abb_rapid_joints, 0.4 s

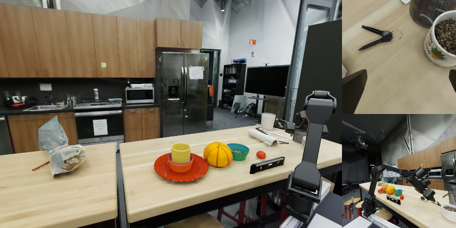R joints -76 113 89 -30 -10 -15, 155 -488 91, 32 -52 -79, -85 -53 1, 85. Camera -121 651 444, 78 -58 -24, -60 -80 0
MoveAbsJ [-75.7,112.5,88.9,-29.7,-10.1,-14.6], vmax, fine, tool0;
g_MoveTo 84.7;

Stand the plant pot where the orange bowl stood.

MoveAbsJ [-81.9,117.8,93.6,-23.9,-9.7,-9.8], vmax, fine, tool0;
g_MoveTo 85.8;
